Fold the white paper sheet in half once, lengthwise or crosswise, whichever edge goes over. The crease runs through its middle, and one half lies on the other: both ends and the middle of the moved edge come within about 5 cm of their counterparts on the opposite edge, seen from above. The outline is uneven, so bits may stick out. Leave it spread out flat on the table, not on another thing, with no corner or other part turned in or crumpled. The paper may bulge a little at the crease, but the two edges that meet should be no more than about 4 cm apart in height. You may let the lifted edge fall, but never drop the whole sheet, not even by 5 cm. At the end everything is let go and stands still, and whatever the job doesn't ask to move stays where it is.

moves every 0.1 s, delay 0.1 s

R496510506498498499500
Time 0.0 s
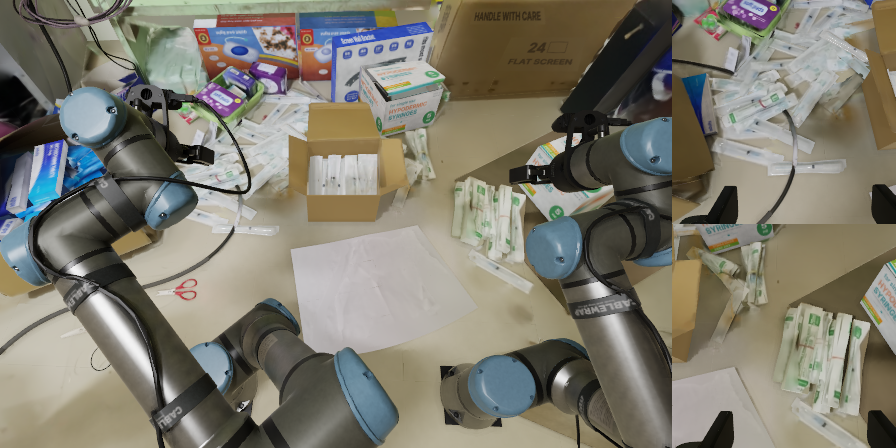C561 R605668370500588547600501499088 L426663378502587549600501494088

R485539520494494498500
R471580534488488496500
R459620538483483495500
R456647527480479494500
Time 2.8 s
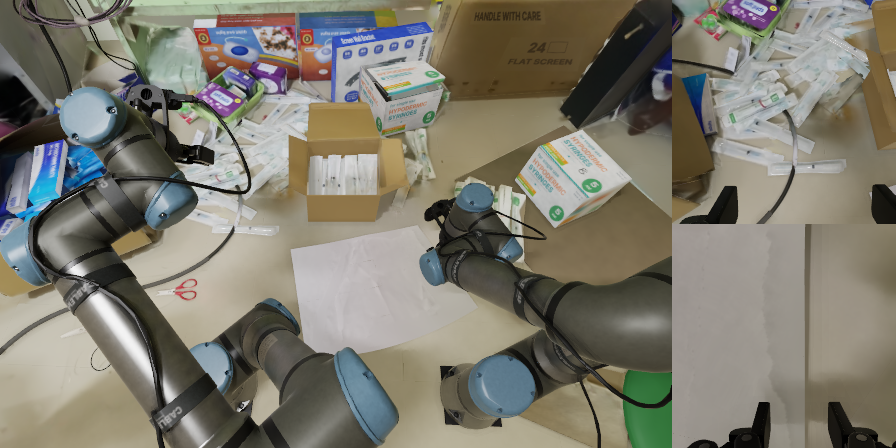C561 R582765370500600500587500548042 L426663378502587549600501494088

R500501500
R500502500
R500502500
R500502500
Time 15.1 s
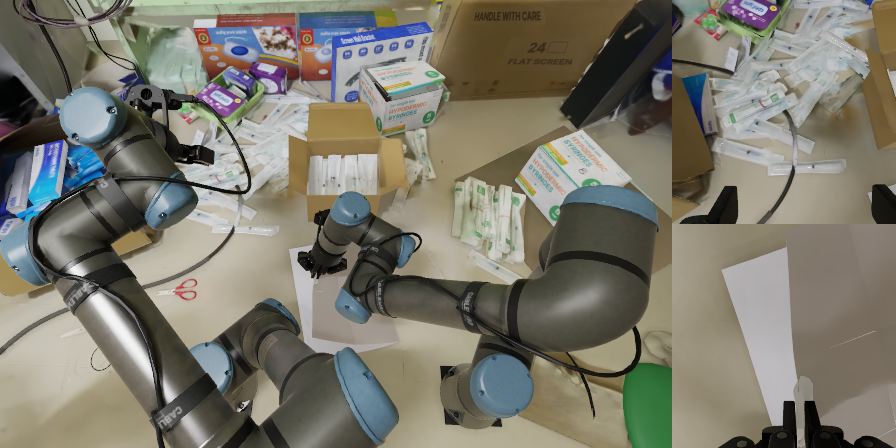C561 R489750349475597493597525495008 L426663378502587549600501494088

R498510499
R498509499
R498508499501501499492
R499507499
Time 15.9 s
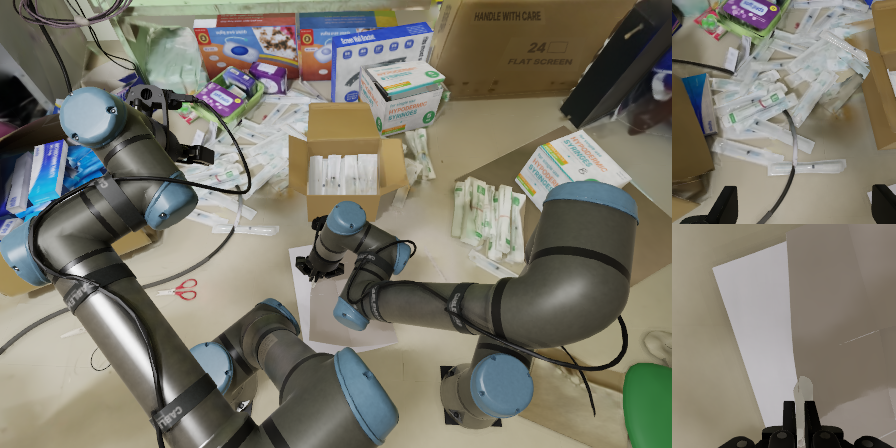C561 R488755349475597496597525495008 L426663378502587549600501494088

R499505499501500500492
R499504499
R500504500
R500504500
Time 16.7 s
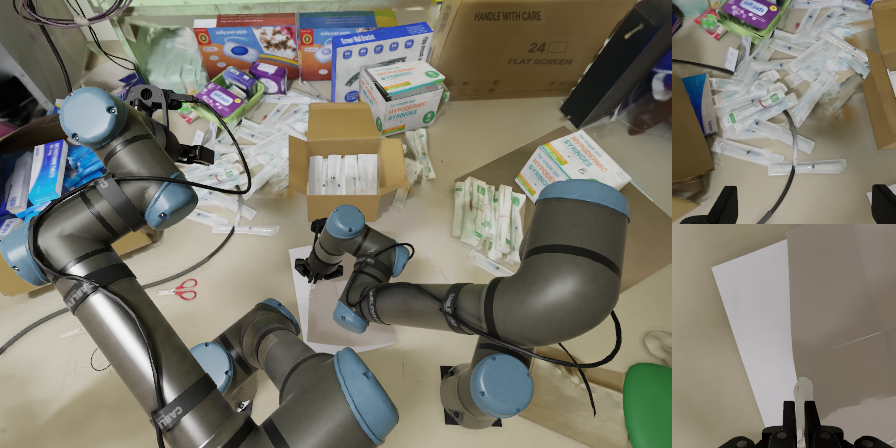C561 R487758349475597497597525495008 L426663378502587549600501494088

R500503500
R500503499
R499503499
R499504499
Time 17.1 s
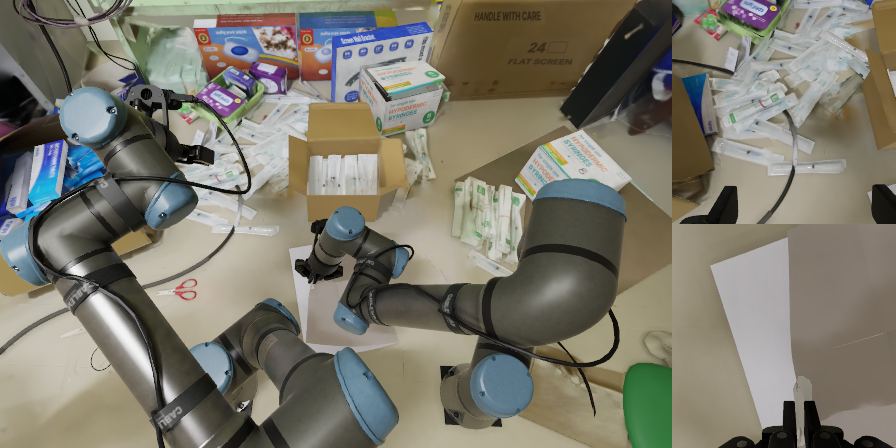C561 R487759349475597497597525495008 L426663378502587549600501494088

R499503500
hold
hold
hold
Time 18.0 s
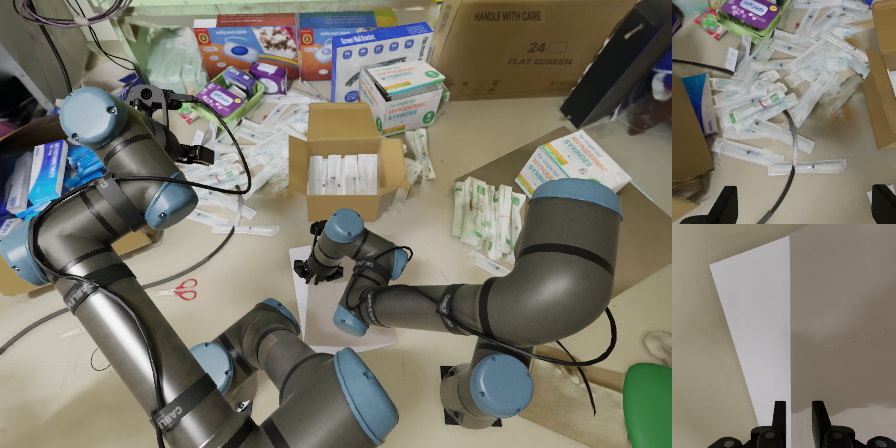C561 R487759349475597498597525495026 L426663378502587549600501494088

R502487500500500500540
R503481501500500500540
R510467502500500500532
R515460504500500500520
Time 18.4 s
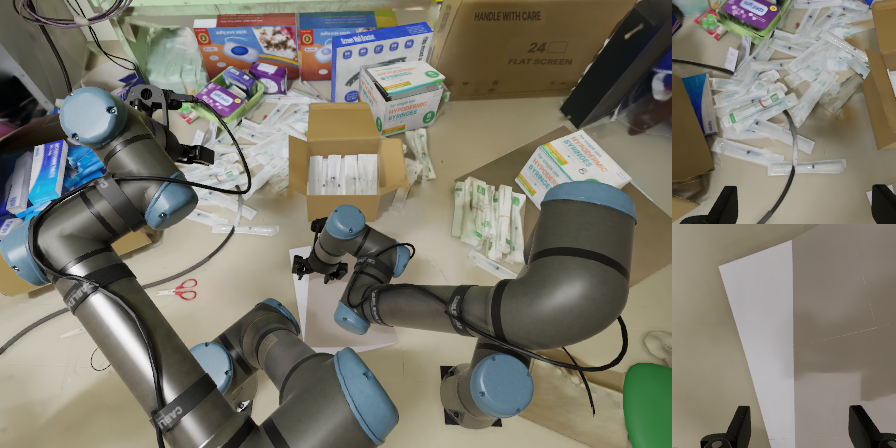C561 R488755349475597498597525495074 L426663378502587549600501494088

R525456507502499499508
R530459508502497497500
R537458509503495495500
R539455510503494495500
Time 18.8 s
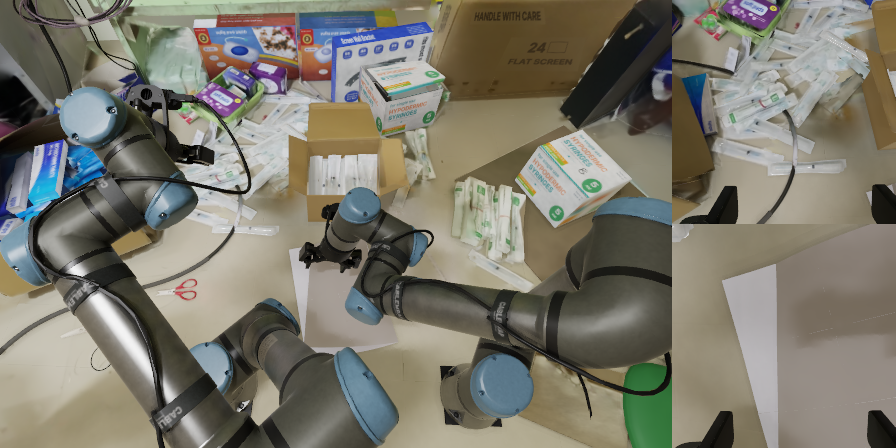C561 R497740351478597499597522498088 L426663378502587549600501494088

R540454510504494495500
R540454510504494495500
R540454510504495495500
R540453510504495495500
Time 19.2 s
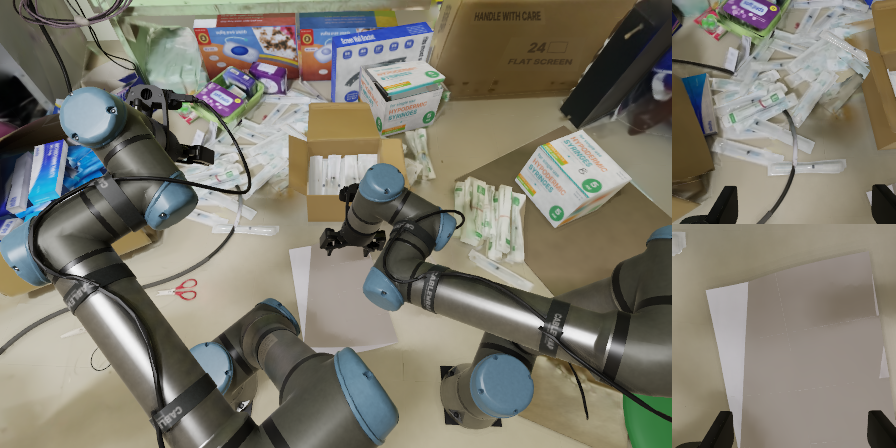C561 R511723354484599501599515506088 L426663378502587549600501494088

R540454510504495495500
R540454510504494495500
R541454510504494495500
R541454510504494495500
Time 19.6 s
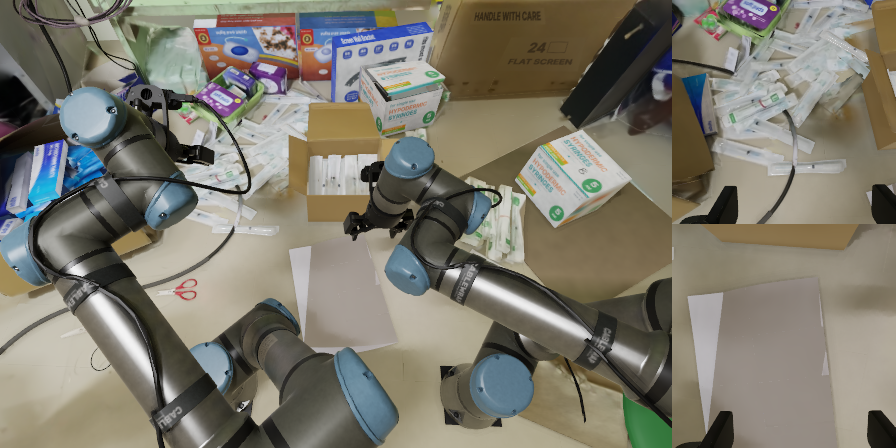C561 R526707357491599505599509513088 L426663378502587549600501494088

R539456509504495495500
R536459509503495495500
R528468507502496496500
R522475506502497497500
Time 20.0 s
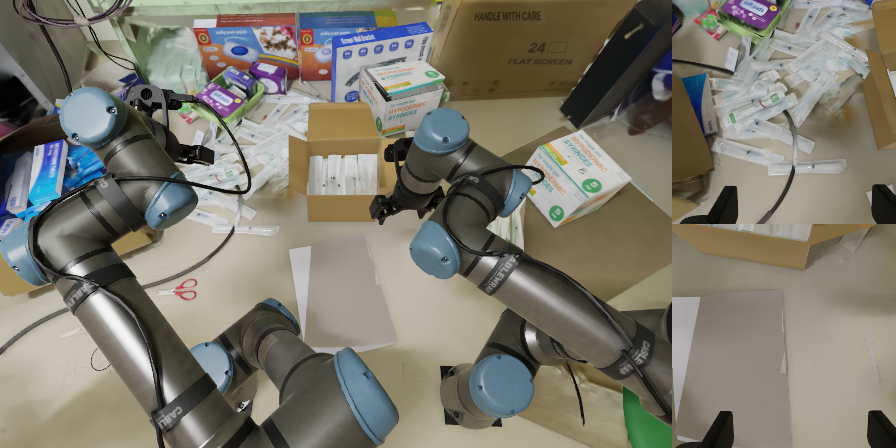C561 R539691361497600509598502520088 L426663378502587549600501494088

R512487502
R506494501
hold
hold
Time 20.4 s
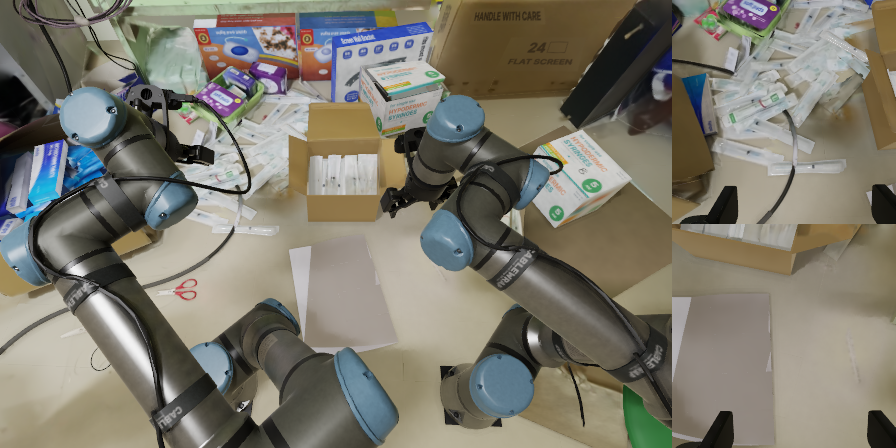C561 R544687361498599510598500522088 L426663378502587549600501494088

hold
hold
hold
hold
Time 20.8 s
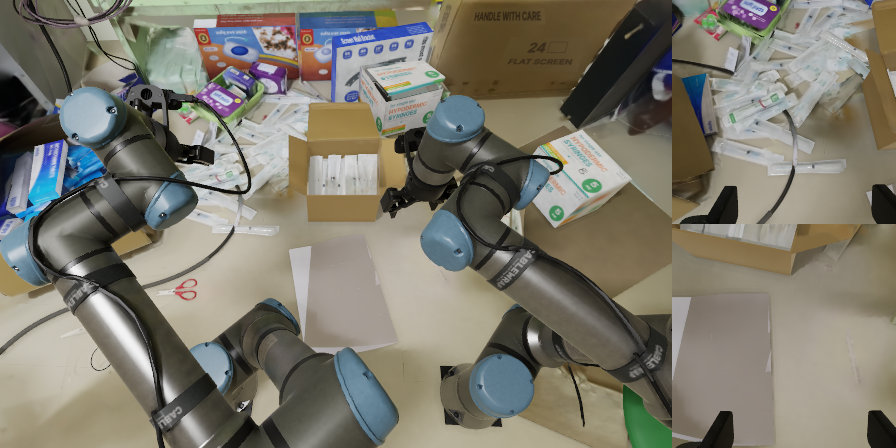C561 R544687361498599510598499522088 L426663378502587549600501494088

hold
hold
hold
hold
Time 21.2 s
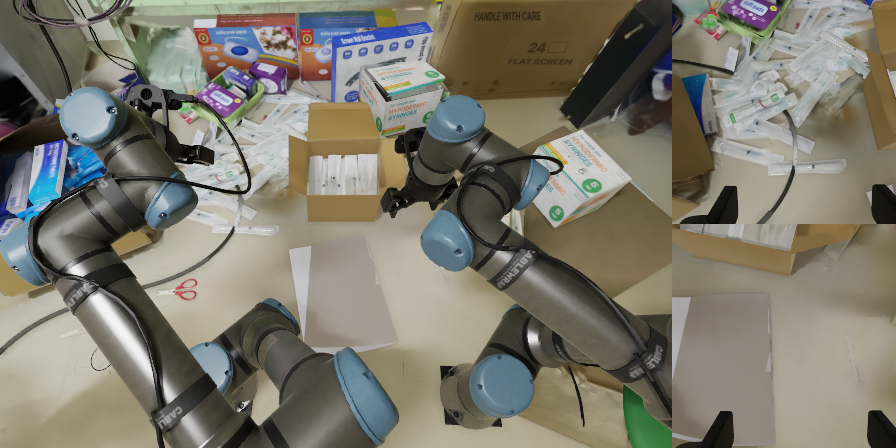C561 R544687362498599510598499522088 L426663378502587549600501494088

hold
hold
hold
hold
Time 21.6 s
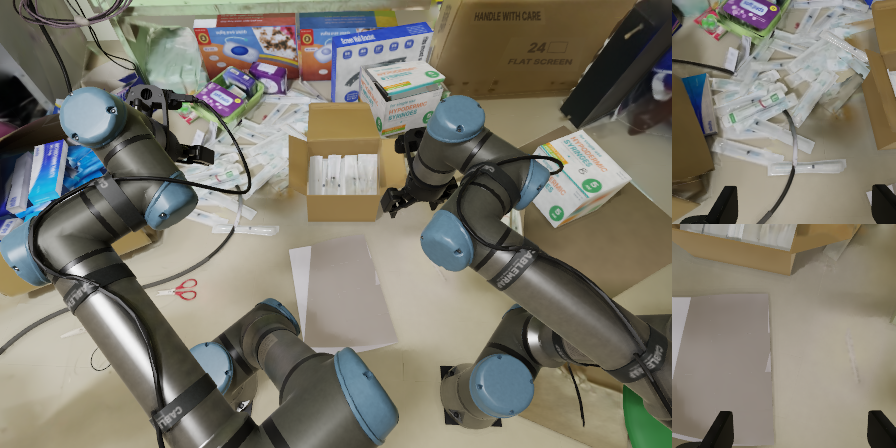C561 R544687362498599510598499522088 L426663378502587549600501494088

done
